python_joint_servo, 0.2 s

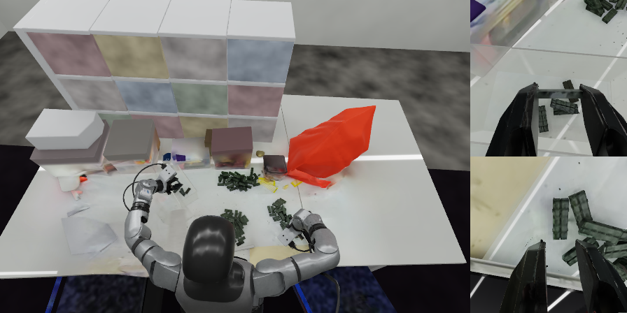R joints -54 -76 76 14 -18 -29 47, 230 -275 17, 0 1 -100, 71 71 1, 23. L joints -55 60 -40 42 -38 17 -50, 395 225 85, 55 -53 -65, -69 -72 0, 33. Camera -110 -48 1073, 55 3 -83, 7 -100 1
right.servo_j([-0.948, -1.331, 1.322, 0.246, -0.310, -0.504, 0.828])
right.gripper.move(0.023)
left.servo_j([-0.963, 1.041, -0.700, 0.735, -0.664, 0.298, -0.872])
left.gripper.move(0.033)

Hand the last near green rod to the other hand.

right.servo_j([-0.916, -1.354, 1.328, 0.216, -0.323, -0.492, 0.798])
right.gripper.move(0.024)
left.servo_j([-0.950, 1.016, -0.706, 0.762, -0.658, 0.275, -0.868])
left.gripper.move(0.000)
